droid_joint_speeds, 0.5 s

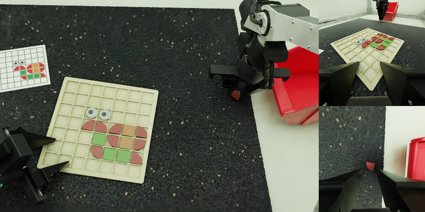R joints 5 117 78 -50 0 8, 370 -260 28, 0 0 -100, -5 -100 0, 35. L joints -14 99 9 47 33 31, 238 131 14, 44 -68 -58, -85 -52 -4, 53. Camera 9 3 691, 44 -11 -89, -5 -99 10

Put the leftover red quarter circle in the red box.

[-0.02, 0.10, 0.09, -0.01, 0.00, 0.34, 0.60, -0.01, -0.01, 0.00, -0.01, -0.01, 0.00, 0.41]
